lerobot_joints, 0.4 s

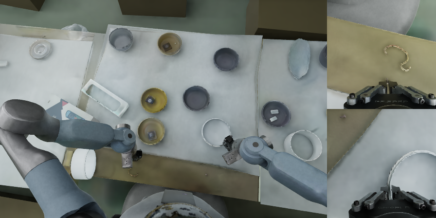R joints -17 23 -50 119 -28 -20 -51, 333 -204 51, 22 15 -96, 78 57 26, 8. L joints 148 42 -65 -115 22 -4 43, 214 216 6, -17 -3 -98, -21 98 0, 6. Camera 142 13 1132, 30 8 -95, 11 -99 -5
{"right_j1.pos": -16.7, "right_j2.pos": 23.2, "right_j3.pos": -49.9, "right_j4.pos": 119.4, "right_j5.pos": -27.8, "right_j6.pos": -19.8, "right_j7.pos": -51.2, "right_grip.pos": 8, "left_j1.pos": 147.6, "left_j2.pos": 42.4, "left_j3.pos": -65.4, "left_j4.pos": -115.4, "left_j5.pos": 22.1, "left_j6.pos": -3.6, "left_j7.pos": 42.5, "left_grip.pos": 5}

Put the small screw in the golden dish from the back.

{"right_j1.pos": -19.8, "right_j2.pos": 23.4, "right_j3.pos": -49.7, "right_j4.pos": 118.0, "right_j5.pos": -29.3, "right_j6.pos": -19.2, "right_j7.pos": -49.4, "right_grip.pos": 0, "left_j1.pos": 144.0, "left_j2.pos": 40.3, "left_j3.pos": -65.4, "left_j4.pos": -118.6, "left_j5.pos": 21.0, "left_j6.pos": -4.3, "left_j7.pos": 44.8, "left_grip.pos": 0}
